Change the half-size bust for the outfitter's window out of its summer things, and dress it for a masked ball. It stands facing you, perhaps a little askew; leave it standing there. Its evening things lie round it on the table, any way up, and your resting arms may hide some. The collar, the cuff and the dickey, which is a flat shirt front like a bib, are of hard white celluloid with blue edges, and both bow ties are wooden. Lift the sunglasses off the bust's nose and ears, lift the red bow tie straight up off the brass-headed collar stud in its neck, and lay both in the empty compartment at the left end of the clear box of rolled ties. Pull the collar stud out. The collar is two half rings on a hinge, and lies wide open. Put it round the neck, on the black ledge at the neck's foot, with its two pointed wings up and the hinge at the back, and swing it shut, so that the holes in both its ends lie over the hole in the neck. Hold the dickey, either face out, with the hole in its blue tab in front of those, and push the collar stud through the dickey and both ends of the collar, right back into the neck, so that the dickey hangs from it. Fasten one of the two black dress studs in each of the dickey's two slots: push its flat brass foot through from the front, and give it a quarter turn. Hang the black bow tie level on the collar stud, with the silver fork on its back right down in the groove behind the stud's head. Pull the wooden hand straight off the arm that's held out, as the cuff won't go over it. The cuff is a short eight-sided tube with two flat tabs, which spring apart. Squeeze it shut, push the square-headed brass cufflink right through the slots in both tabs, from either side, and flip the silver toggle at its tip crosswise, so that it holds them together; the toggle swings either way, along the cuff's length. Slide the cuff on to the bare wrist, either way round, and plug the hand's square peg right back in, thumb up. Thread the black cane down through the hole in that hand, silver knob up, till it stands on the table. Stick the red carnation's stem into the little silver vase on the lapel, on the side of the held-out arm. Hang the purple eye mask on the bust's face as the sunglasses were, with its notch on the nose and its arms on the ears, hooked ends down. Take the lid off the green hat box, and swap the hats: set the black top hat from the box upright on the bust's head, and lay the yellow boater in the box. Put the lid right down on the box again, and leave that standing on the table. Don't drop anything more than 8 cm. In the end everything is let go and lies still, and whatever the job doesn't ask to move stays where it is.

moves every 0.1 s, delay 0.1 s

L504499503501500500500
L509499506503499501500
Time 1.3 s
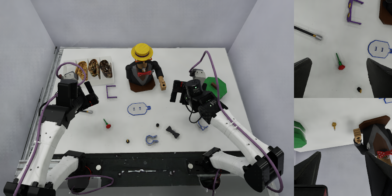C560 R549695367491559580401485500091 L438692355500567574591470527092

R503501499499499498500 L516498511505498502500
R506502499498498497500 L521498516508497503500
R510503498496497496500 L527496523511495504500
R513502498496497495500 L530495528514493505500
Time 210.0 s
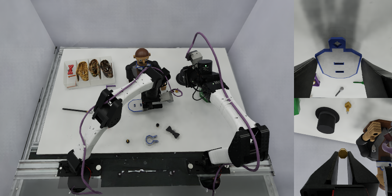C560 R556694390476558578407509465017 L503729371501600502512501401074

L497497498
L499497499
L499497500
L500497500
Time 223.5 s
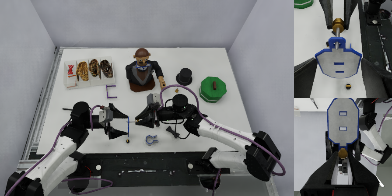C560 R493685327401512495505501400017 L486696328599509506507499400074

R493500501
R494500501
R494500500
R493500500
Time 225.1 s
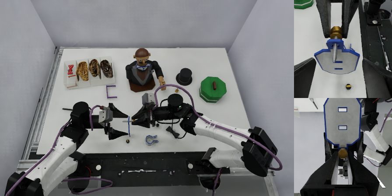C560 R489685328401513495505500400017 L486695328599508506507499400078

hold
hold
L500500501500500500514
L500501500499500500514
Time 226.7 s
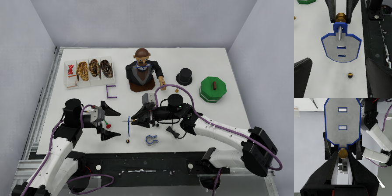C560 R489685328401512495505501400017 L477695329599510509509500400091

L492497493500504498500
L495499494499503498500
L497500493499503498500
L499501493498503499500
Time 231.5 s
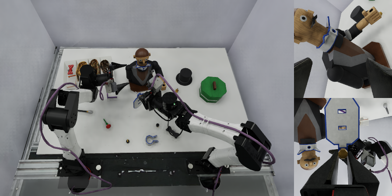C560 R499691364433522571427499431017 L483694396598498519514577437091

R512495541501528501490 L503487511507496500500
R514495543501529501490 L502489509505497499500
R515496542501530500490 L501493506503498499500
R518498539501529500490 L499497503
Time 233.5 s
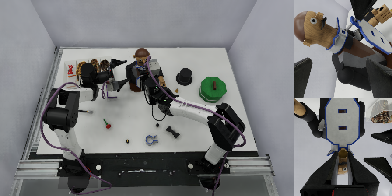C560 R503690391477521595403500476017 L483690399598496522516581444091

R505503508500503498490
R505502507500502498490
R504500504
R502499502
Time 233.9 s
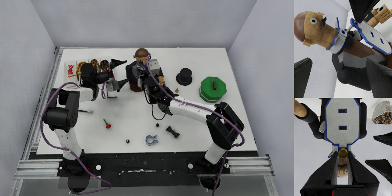C560 R504692393478521595403500477017 L483690399598496521516581444091

hold
hold
hold
hold
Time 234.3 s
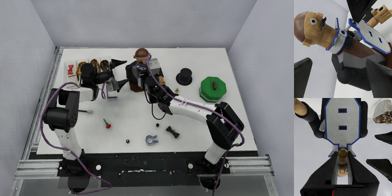C560 R504691393478521595403501478017 L483690399598496521516581444091

hold
hold
hold
hold
hold
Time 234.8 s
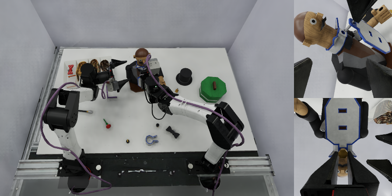C560 R504691394479521595402501478017 L483690399598496521516581444091

hold
R500500501
R500500503
R499499505
R499498506
R500498505
R501499504
R501500502
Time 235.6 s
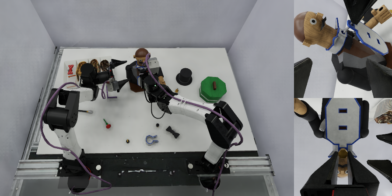C560 R504691395479521596402501479017 L483690399598496521516581444091

hold
hold
hold
hold
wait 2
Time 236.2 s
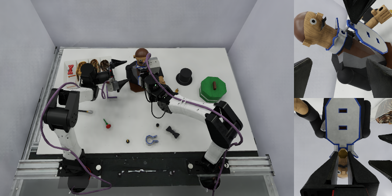C560 R505691395480521596402501479017 L483690399598496521516581444091

hold
hold
hold
hold
hold
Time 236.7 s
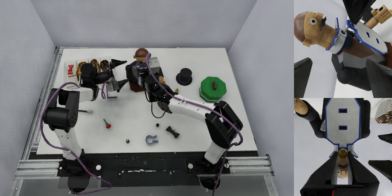C560 R504691395479521596402501479017 L483690399598496521516581444091

hold
R499499501
R499500503
R499500504
R499501505
R500501503
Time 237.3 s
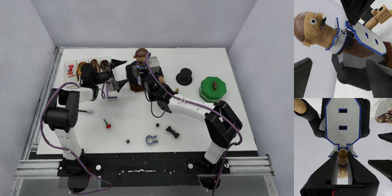C560 R504691396479521596402501479017 L483690399598496521516581444091

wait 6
R500501502
R500501504
R500501506
R499501507
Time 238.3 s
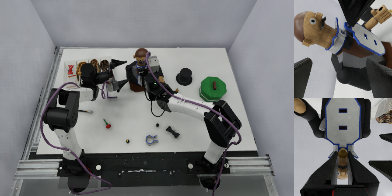C560 R504691397479521596402501479017 L483691399598496521516581443091

R499500507
R499500506
R499501504
R500501503
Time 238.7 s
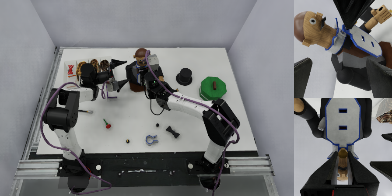C560 R503691399479521596402501478017 L483691399598496521516581443091

R501501502
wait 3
R500501504
R500501506
R499501508
R499501508
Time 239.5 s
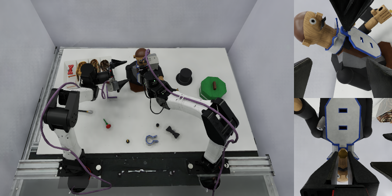C560 R503691400479521596402501478017 L483691399598496521516581443091

R499501508
R499501508
R499501508
R499501508
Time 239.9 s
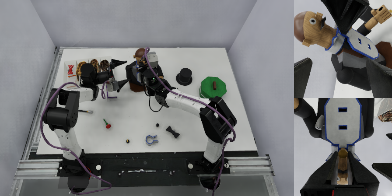C560 R502691403479521596402501478017 L483691399598496521516581443091

R500501505
R500501504
R500501504
R500501504
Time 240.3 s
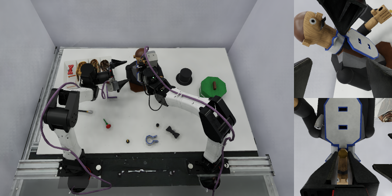C560 R502691404479521595402502478017 L483691399598496521516581443091

R500501504
R500501504
R500501503
R500501503
R500501503
R500501503
R500501504
R500501504
R500501503
R500500501
R499500499
R499500499500501501514
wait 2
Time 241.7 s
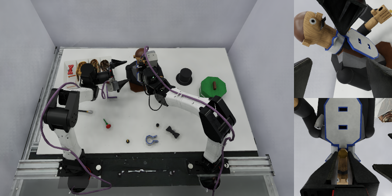C560 R502691404479522595402502478023 L483691399598496521516581443091

R499501499500500501492
R499500498500500501490
R499500498500500501493
hold
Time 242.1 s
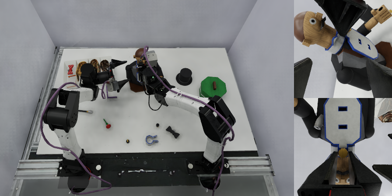C560 R502691404479522595402502478022 L483691399598496521516581443091

hold
hold
R499500499500500501516
R500500499500500501516
R500499496500500501512
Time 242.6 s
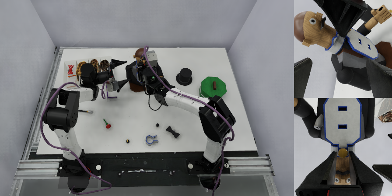C560 R502691404479522595402502478031 L483691399598496521516581443091

R501499492
R502499489
R505498487
R506496482
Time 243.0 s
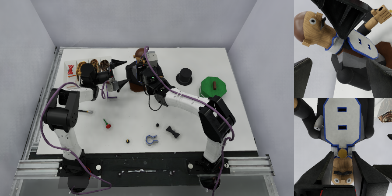C560 R502692403479522595402501478037 L483691399598496521516581443091

R506491481
R507489483
R507490486
R508493487
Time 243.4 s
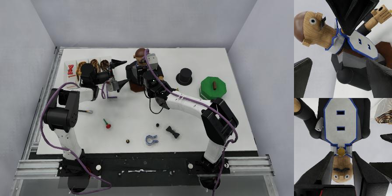C560 R502691399478522595403501477037 L483691399598496521516581443091

R508495487
R507495486
R507494486
R507495489
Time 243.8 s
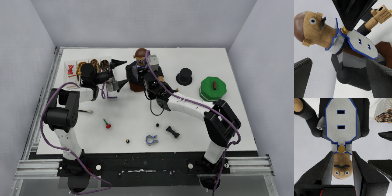C560 R503690397478521595403501477037 L483691399598496521516581443091

R507497491
R506499493
R506501494
R506501494
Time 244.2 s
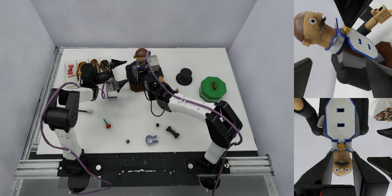C560 R503689396478520595403500478037 L483691399598496521516581443091

R506501494
R505500495
R503499497
R502501498
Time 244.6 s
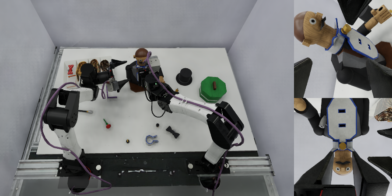C560 R504688395479520596402500478037 L483691399598496521516581443091

R501504499
R501504499
R500502500
hold
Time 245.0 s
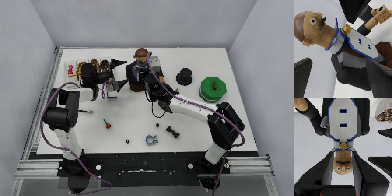C560 R505689394479521596402501479037 L483691399598496521516581443091

hold
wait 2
R504501500499500499500 L501504498499500503500
R510503500498500498500 L503509495498500505500
R518505499495500496500 L506512490498501509500
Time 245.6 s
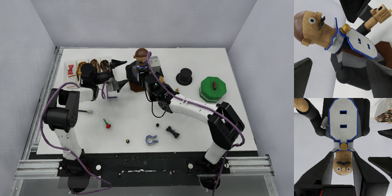C560 R505689394480522595402501479037 L483692399598497521515580443091

R524506497494500495500 L509510484499501512500
R535506496491499493500 L512510478500502516500
R542509495489498492500 L513512475500502519500
R540511494488497492500 L512515477500502518500
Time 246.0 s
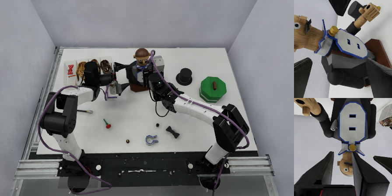C560 R512689393483527595402504481037 L486695394598508520505581441091

R540513493487497491500 L512515477501502520500
R540515491486496490500 L513513478502503521500
R538517491486495490500 L513508479503503520500
R542516490486495490500 L514504479504503521494
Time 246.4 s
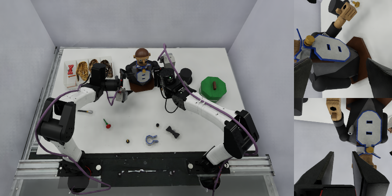C560 R525690392485537592402507482037 L491701387595527517488579440091

R542514490487495490500 L513504479505502522494
R536513491488494491500 L511502483505502519495
R537513491488494491500 L510501484505501519490
R538513491487494491500 L509501485504501518490
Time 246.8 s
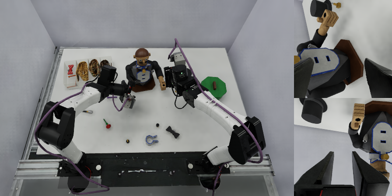C560 R539691391488547587403512481037 L496705379588545514470576442084

R535512492488494492500 L509499487504501516493
R530508494490495493500 L513500483504502518489
R524504495492494494500 L514502480505501521490
R513500498495494496500 L517503477505501524482
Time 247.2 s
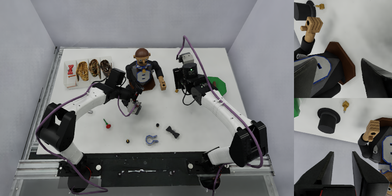C560 R551695388492557582404516479037 L500710373578561512455569443070

R506495501498495498500 L517505475505501526489
R499492503500495500500 L515506477505500527483
R497489504501495501500 L512511479504499528489
R497489505502496501500 L510518479502498529483
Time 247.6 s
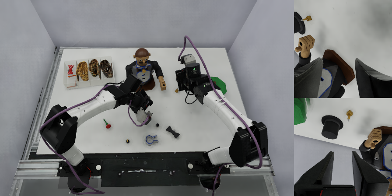C560 R554697387492562578404518477037 L508711363562578512436559450051

R498488506503497501500 L508521479500497529489
R498490506503498500500 L507520477501497529490
R499494504 L509518474501497529500
R499496503 L510516473502498529500
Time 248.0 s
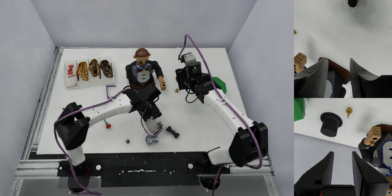C560 R553695388490561579405517474037 L513717355539591512421540454036

R500499502 L509514475502497528500
R500500501 L503511482502497523500
L499509487502496520500
L497506489502496518500
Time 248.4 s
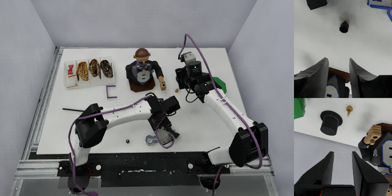C560 R553694388489560579405518474037 L520722346516598513412520457035

L500504491502497516500
L501504493502498514500
L499503492501498511500
L499502494500498509500
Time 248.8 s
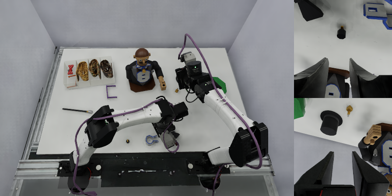C560 R553694388489560579405518474037 L522723343503599515410510457035

L500501495501498507500
L503501496501498506500
L504503494501499506500
L503503495501499506500
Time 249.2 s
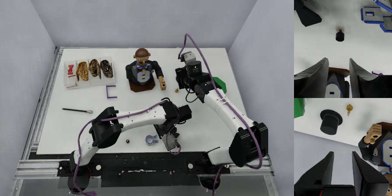C560 R553694388489560580405518474037 L523724342498599516410505457035

L501502497500499505500
L499501499500498503500
L498499500
hold
